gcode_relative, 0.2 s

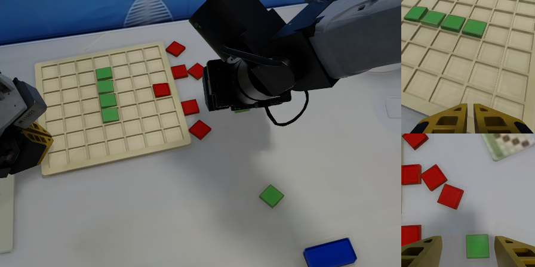R 343 -64 41, 56 -2 -83, -7 -100 -3, 44. L 341 218 19, 27 -73 -62, -95 -32 -3, 4. Camera -40 95 546, 53 -15 -84, -27 -96 0

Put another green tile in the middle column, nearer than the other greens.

T1 G91 G1 X-1.7 Y-1.8 Z-9.0 A-0.7 B1.1 C0.0 S44.7
T2 G91 G1 X-0.4 Y0.2 Z0.0 A0.0 B-0.2 C0.0 S3.9
